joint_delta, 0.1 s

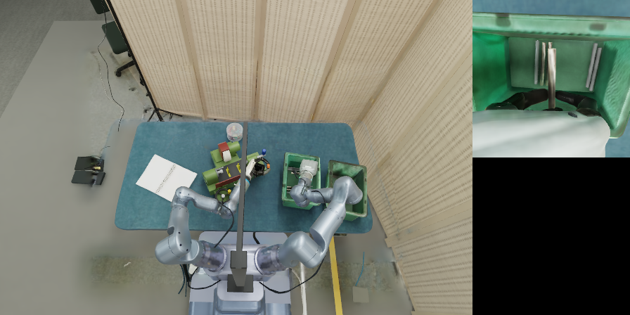R joints 56 -64 19 -112 12 74 -58, 438 -316 161, -8 0 -100, 99 -7 -8, 9, tips 1 107 99, -20 120 130, -26 79 87, -42 75 79, -59 69 78. L joints -68 -112 -31 -90 26 69 -15, 441 -129 235, 16 -99 0, 99 16 0, 22, tips 2 93 115, 21 117 144, 30 69 105, 44 68 91, 58 62 77. Camera -152 -7 1407, 48 3 -88, 3 -100 -2

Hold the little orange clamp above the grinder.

R512449495571543471481491t500500500i500500500 L500500500500500500500478t500500500m500500500l500500500
